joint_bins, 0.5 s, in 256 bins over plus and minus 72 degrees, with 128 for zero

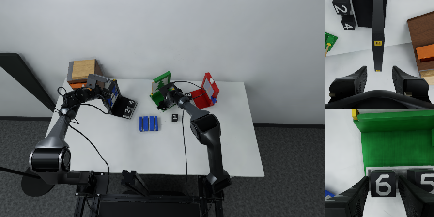R joints 27 127 -91 2 39 -10, 444 -59 31, 27 20 -94, 59 -81 -1, 48. L joints 2 83 -64 -24 34 32, 410 258 219, 65 -17 -74, 26 97 1, 43. Camera -98 -50 1001, 47 1 -88, 3 -100 1

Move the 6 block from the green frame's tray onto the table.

128 128 129 127 128 128 113 128 130 128 126 125 130 112
